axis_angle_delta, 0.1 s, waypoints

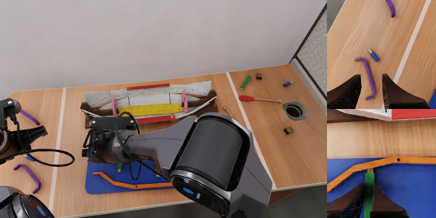R 249 99 25, 35 -3 -94, -10 -100 -1, 11. L 243 336 122, 28 21 -94, 43 -90 -7, 28. Camera -31 6 646, 56 -7 -83, -12 -99 0

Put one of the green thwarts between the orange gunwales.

right position: -0.1 0.1 0.0; rotation: -0.87 0.30 0.40 0.5; gripper: 0.0
left position: 0.0 0.0 -0.1; rotation: 0.05 0.34 -0.94 0.4; gripper: 2.8
